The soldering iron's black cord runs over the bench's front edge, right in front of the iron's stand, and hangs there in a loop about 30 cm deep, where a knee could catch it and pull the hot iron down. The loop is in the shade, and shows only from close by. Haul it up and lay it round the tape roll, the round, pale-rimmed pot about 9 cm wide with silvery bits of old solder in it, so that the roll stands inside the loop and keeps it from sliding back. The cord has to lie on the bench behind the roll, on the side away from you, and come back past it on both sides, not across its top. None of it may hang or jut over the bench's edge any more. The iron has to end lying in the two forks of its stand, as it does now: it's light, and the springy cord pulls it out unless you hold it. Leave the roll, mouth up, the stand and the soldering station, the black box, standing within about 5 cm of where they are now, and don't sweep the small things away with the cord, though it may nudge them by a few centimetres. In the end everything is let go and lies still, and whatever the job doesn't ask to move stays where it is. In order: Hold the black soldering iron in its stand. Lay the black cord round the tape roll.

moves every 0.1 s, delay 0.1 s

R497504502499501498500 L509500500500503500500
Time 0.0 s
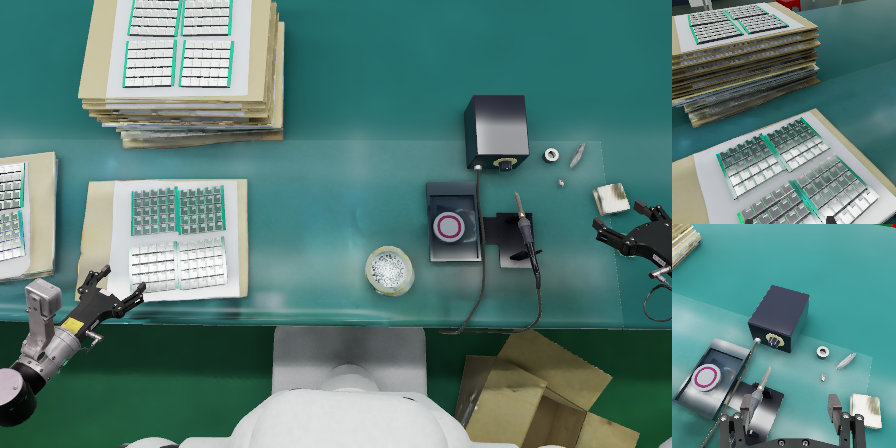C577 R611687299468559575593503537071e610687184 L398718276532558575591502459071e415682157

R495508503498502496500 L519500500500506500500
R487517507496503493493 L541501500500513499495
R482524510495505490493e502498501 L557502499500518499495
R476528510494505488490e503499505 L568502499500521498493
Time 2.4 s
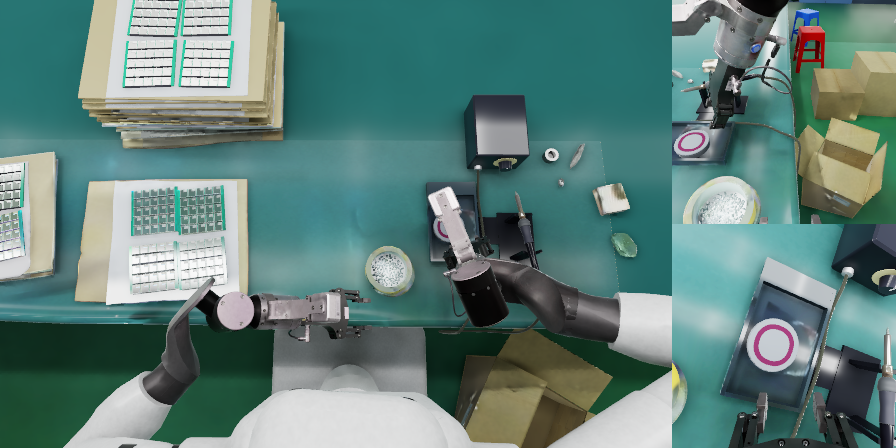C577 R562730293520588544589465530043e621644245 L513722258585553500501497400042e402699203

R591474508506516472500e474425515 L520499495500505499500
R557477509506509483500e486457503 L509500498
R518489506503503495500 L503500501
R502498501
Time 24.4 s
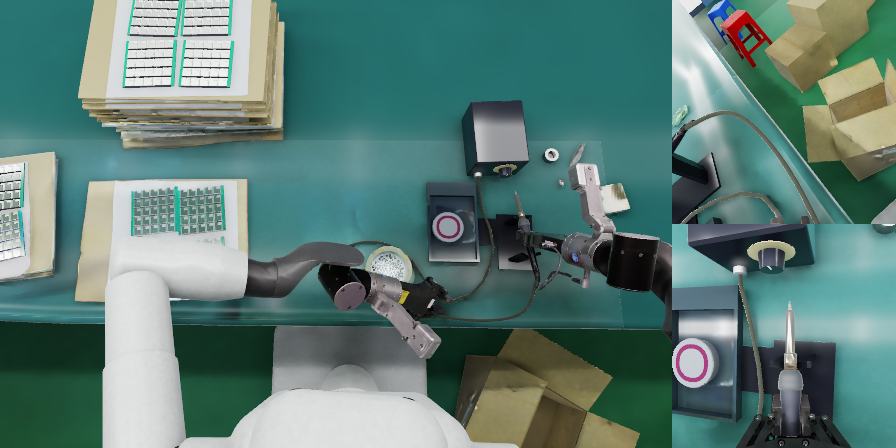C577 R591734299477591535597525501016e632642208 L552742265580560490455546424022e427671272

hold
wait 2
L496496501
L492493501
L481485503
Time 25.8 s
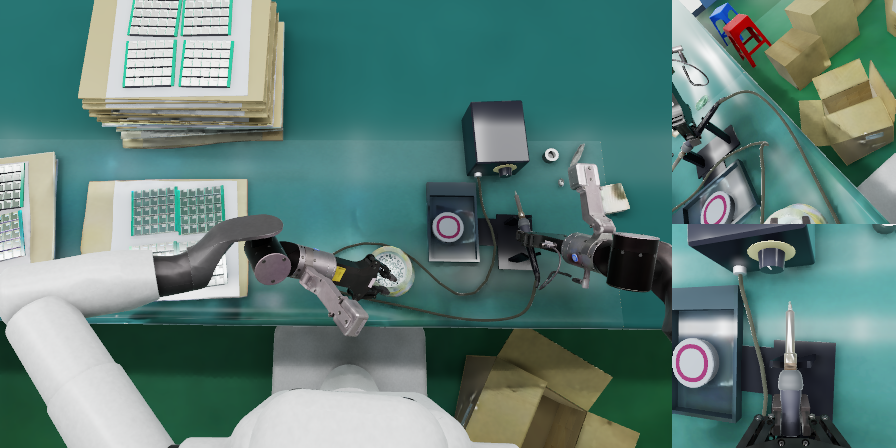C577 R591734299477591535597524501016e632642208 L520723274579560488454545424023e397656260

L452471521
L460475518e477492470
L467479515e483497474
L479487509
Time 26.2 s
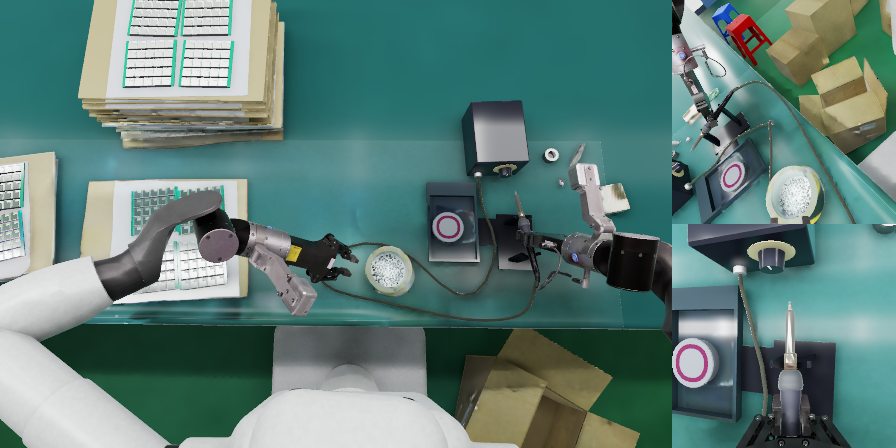C577 R591734299477591535597524501016e632642208 L503712281579560489454546424023e386650249

L486492507
L494496503
L498498503
hold
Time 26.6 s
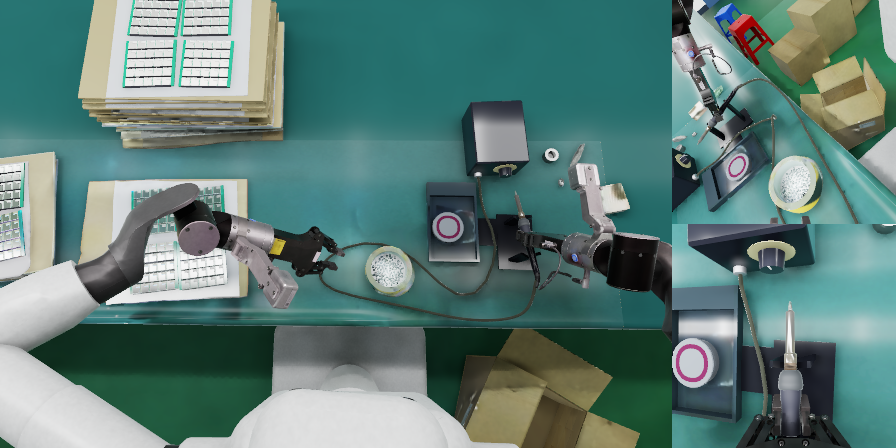C577 R591734299477591535597524501016e632642208 L498710283579560489455546424023e384649245

hold
L508502500500501502500
L516505500500502505500
L534512498499505511500
L548517497499506515500
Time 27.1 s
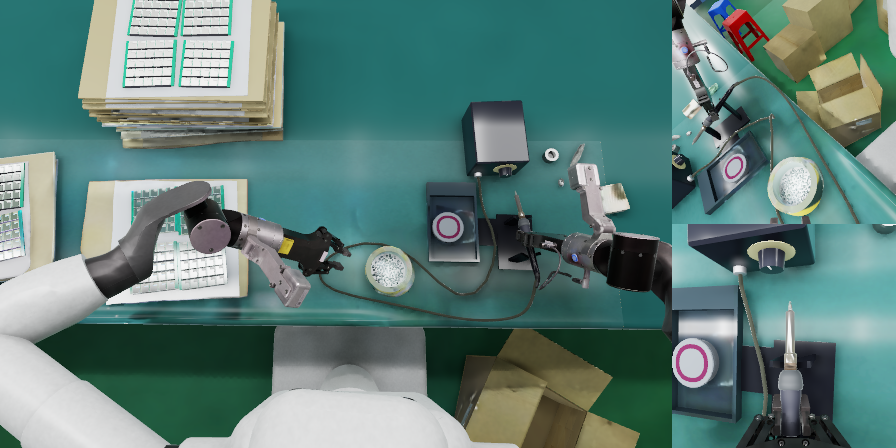C577 R591734299477591535597524501016e632642208 L502712283576564488451543424023e389650251

L559519495498508517505
L560520495498509518505e574511556
L561520496499509519506e583512547
L562520495498508517500
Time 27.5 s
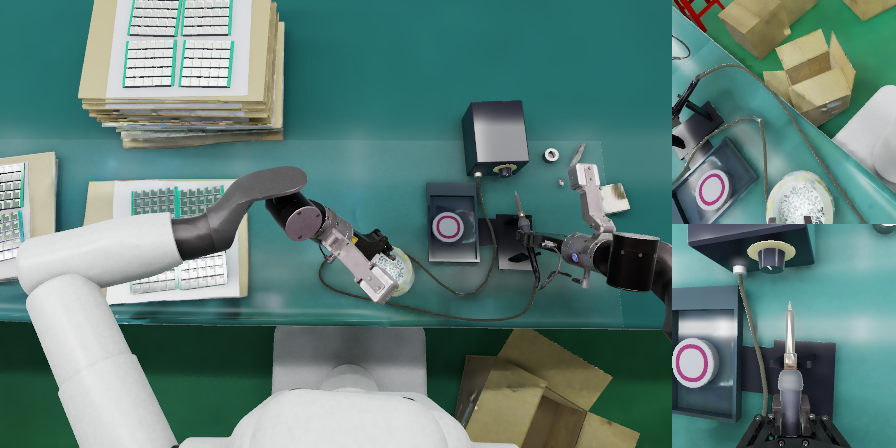C577 R591734299477591535597524501016e632642208 L523720282555581480435526429027e412651271

L553522493498507514500
L542524494499505511500
L526525495500502506500
L517526493
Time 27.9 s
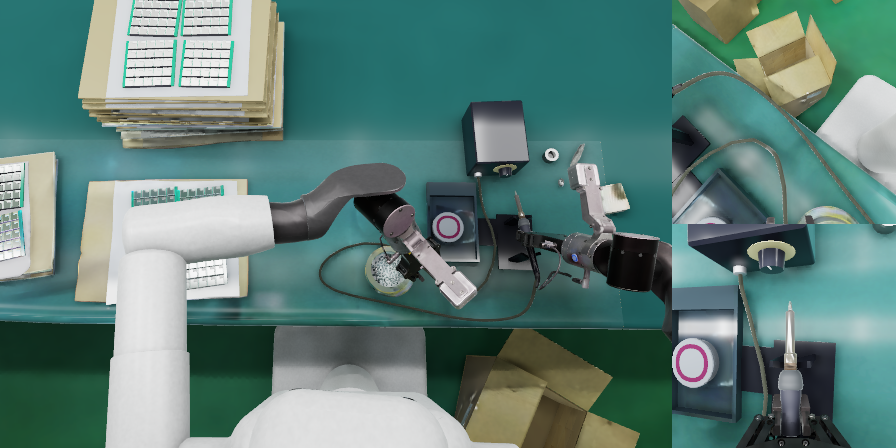C577 R591734299477591535597524501016e632642208 L542729280538589474426513434030e441654280

L509525493
L507521492
L505514494
L503509496e505511497
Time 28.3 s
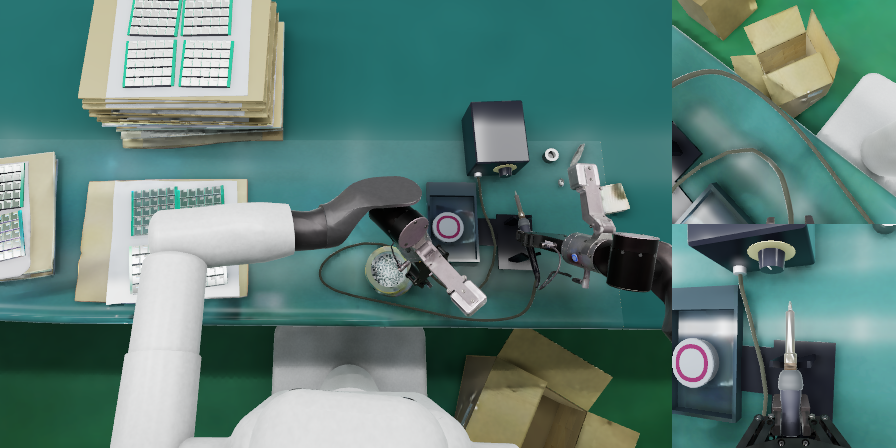C577 R591734299477591535597524501016e632642208 L546737278537589475426512434030e447658280

L502504498e502509498
L501502498
hold
hold
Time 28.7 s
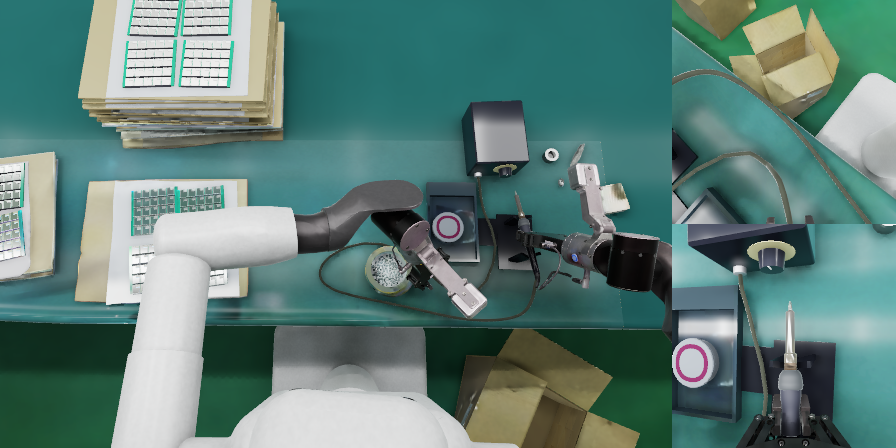C577 R591734299477591535597524501016e632642208 L547739277537589474426512434030e447660279

hold
L501502499500500501484
L502504498500500501484
L502503498500500500475
L500502499499500500483
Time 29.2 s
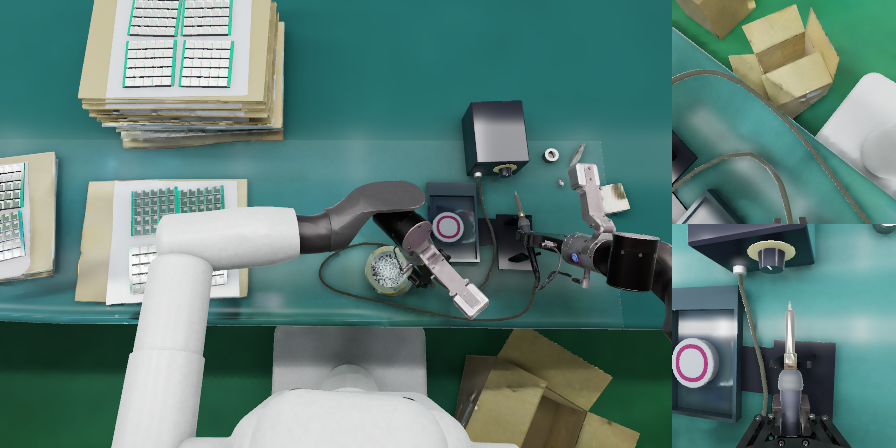C577 R591734299477591535597524501016e632642208 L547739277536590474426512434013e448661279

L499501500500500500492
hold
hold
hold
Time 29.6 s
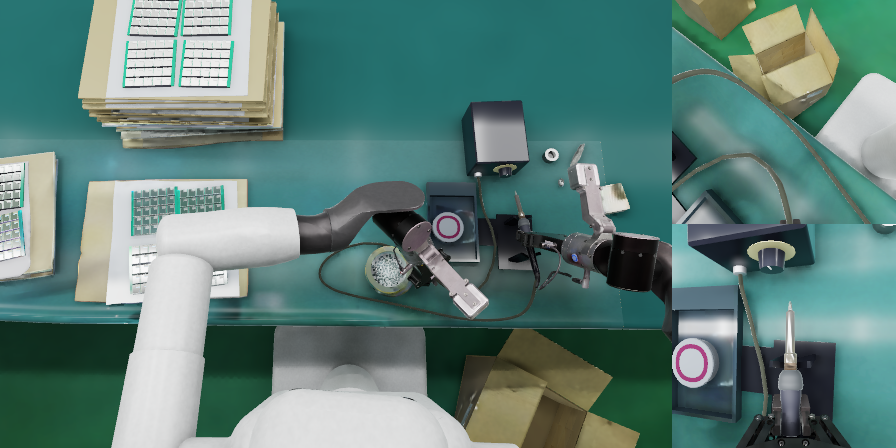C577 R591734299477591535597524501016e632642208 L547739277537589474426512434005e448661279

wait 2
L500501499500500498496
L501502498501499496496
L501503496503498492496
L502504494504497489496
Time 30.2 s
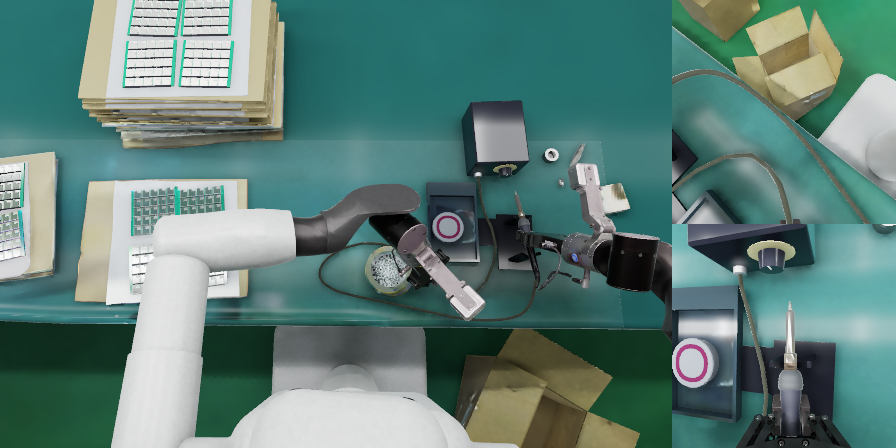C577 R591734299477591535597524501016e632642208 L548740276541588476427516434005e445662278

L501505492504497487496
L501505491504497486496
L501505490504497486496e471524485
L500505489504497486496e473525483
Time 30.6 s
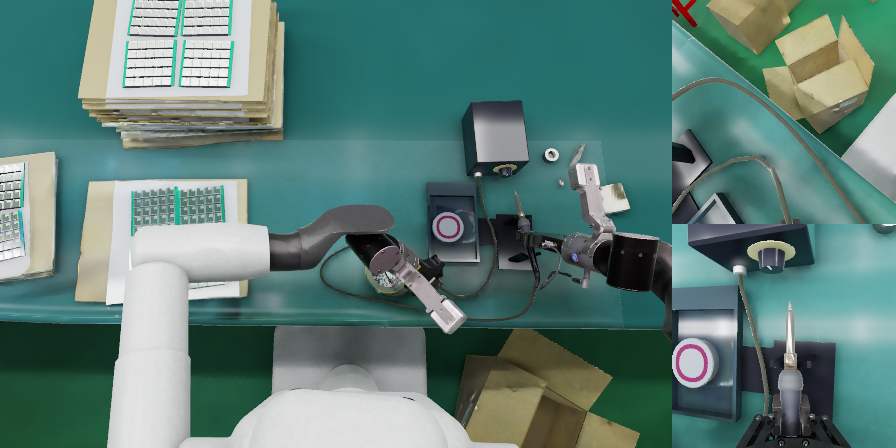C577 R591734299477591535597524501016e632642208 L548742275557581485434534432005e435668275

L502504489504497486496
L501504490504497487496
L500505491503498489496
L500505492502498491496
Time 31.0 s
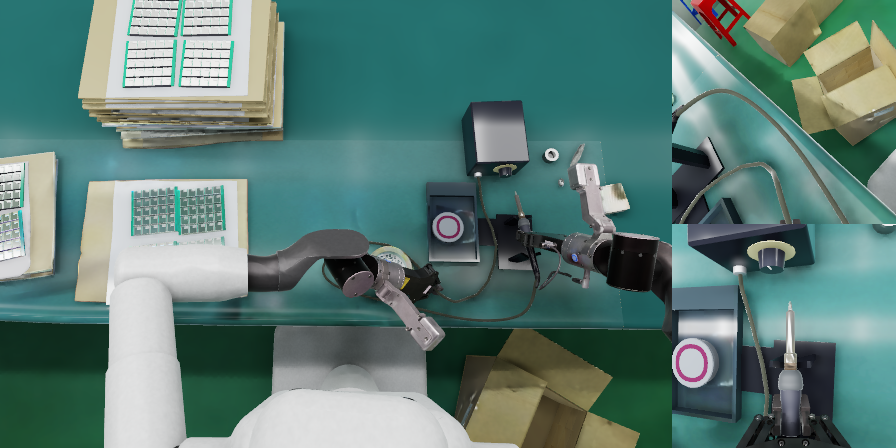C577 R591734299477591535597524501016e632642208 L549743272572569493445550433005e426676270

L500503494502498494496
L500502495501499496496
L500500497
hold
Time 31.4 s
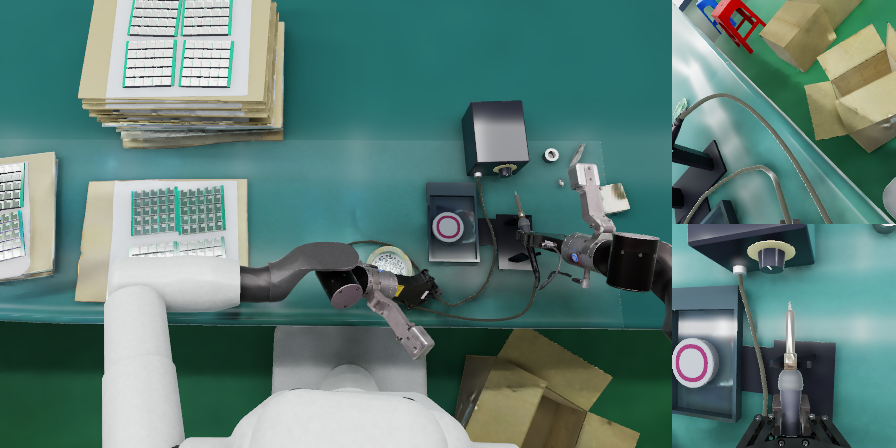C577 R591734299477591535597524501016e632642208 L549745271577564496451556433005e423679267

hold
hold
L501500499500500500514
L501500499500500500510
L500500499500500500507
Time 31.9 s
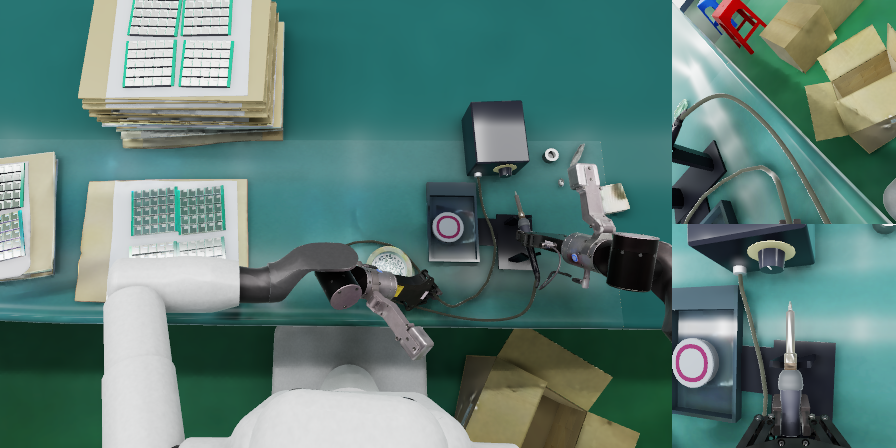C577 R591734299477591535597524501016e632642208 L549745270577563496451556433010e422679267

hold
hold
hold
L500500500500500500511
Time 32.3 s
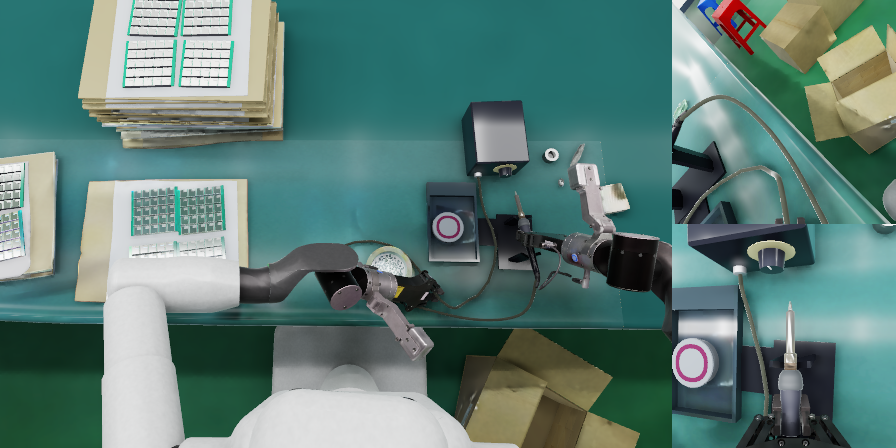C577 R591734299477591535597524501016e632642208 L549745270577563496451556433014e422679266

L500500500500500500511
L500500500500500500508
hold
hold
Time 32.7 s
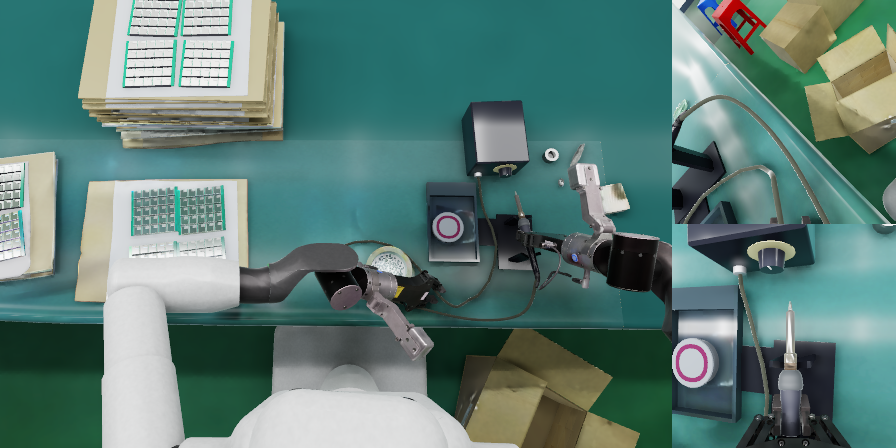C577 R591734299477591535597524501016e632642208 L549745270577563496451556433024e422679266

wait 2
L496496501
L492493501
L481484503
L473477505
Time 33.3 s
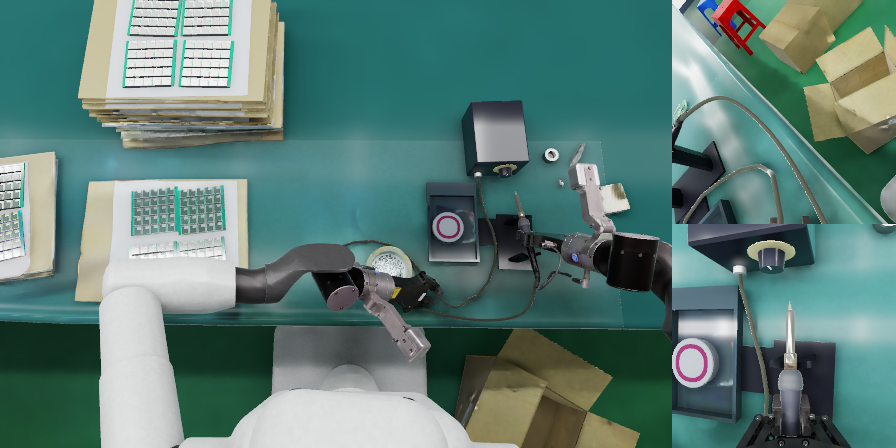C577 R591734299477591535597524501016e632642208 L547743270577563496451555433024e419678266

L463472510
L459470512
L454468517e458479479
L452467519e459480474
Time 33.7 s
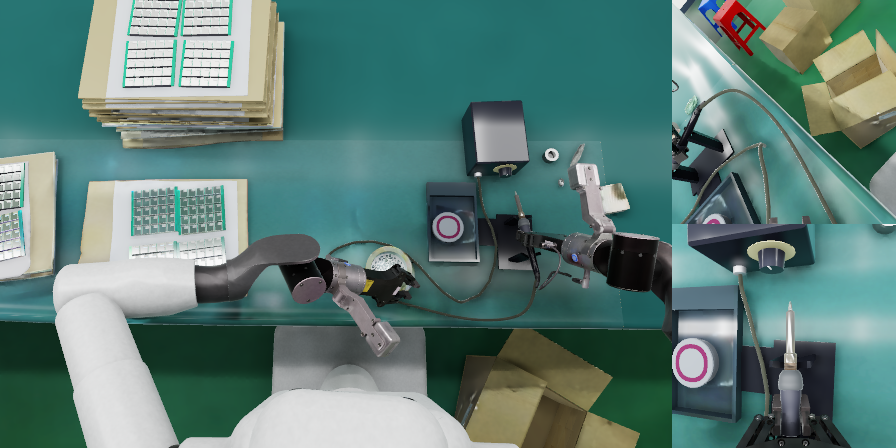C577 R591734299477591535597524501016e632642208 L532733272577563495450555433024e406670262

L450467521
L450467521
L451468521
L452469520
